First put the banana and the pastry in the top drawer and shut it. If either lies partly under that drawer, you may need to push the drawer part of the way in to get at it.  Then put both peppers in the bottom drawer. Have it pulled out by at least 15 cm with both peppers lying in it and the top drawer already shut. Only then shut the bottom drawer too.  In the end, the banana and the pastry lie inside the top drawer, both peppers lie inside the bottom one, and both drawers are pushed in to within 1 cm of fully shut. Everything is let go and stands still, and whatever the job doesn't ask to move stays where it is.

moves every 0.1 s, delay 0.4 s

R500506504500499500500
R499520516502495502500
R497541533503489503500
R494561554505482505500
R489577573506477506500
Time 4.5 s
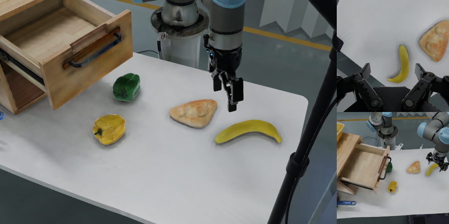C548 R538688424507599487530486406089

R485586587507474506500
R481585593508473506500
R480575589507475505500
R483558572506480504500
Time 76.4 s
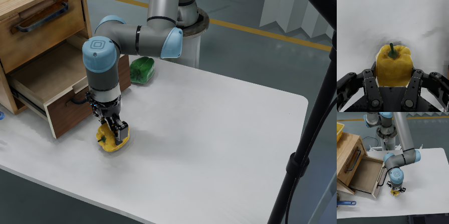C548 R462722427500600501564501423062

R489437537500507500490
R485438542500508500490
R481435549500511500490
R475435557500515500490
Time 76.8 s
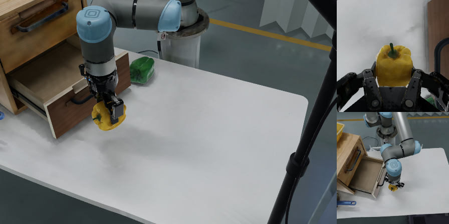C548 R460705433500600500560500420062

R479450547500512500490
R476452550500514500490
R474453554500515500490
R469451560500517500490
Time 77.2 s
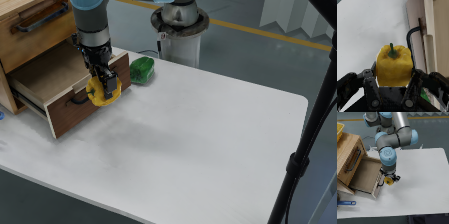C548 R457690442500600500554500416062

R466448566499518500490
R473459552499514500490
R473458554499514500490
R481470539500510500490
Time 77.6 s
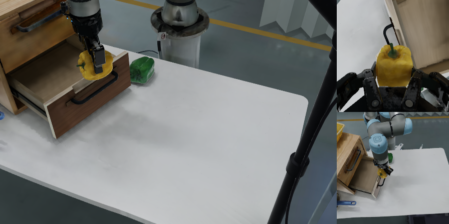C548 R451678455500600501544501410062

R487479527500507500490
R492487516500504500490
R496492508
R498495504
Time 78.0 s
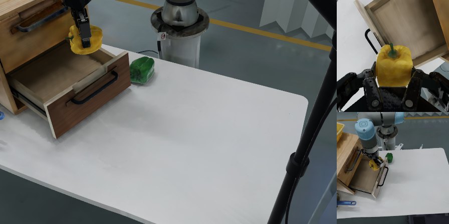C548 R444667468500600500532500405062

R499496502
R500497501
R500498500
hold
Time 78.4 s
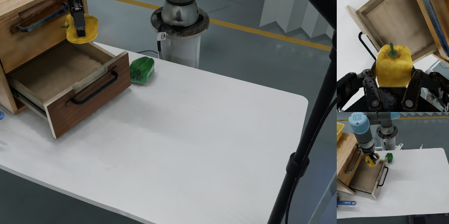C548 R442664473500600501528500404062

hold
hold
R499510500500502500490
R497534501500506500490
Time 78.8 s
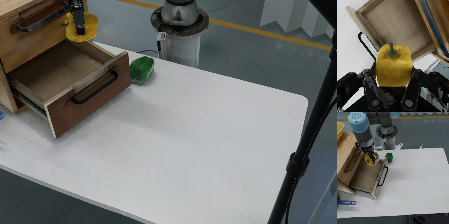C548 R442663474500600500527500404062

R495567506500511500490
R494599514501516500490
R495619524501519500490
R497619531501520500490
R499600531501517500490
R501570524500512500490
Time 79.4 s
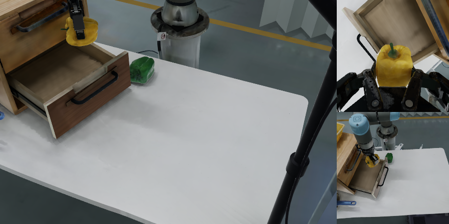C548 R441669474500600500523500403062

R501543517500507500490
R501524510500504500490
R500513506
R500507503
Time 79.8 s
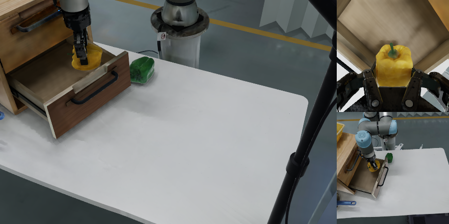C548 R440696479500600500508500400062

R500505502
R500503502
R500502501
hold
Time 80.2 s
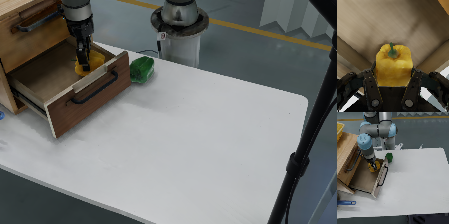C548 R440703482500600499504499400062

hold
hold
hold
hold
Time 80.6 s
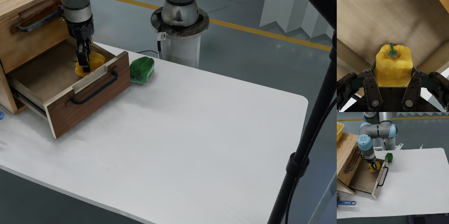C548 R440704483500600500503500400062

R500503500
R500508499
R500509499
R500511500
R500509500
R500507500
R500505500500500500514
R501504500500500500514
R501502501500500500514
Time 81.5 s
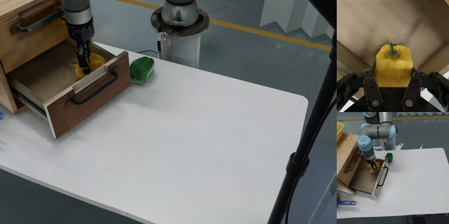C548 R440706483500600500503500400062

R501502501500500500514
R500501500500500500512
hold
R500489500
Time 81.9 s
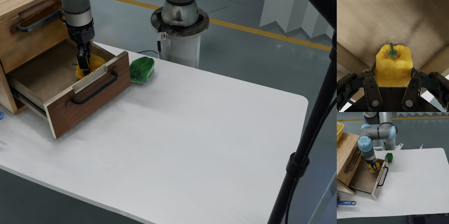C548 R440707483500600500503500400063

R500478500
R511461500
R522447499
R535437498500500500513
R545430497500500500513
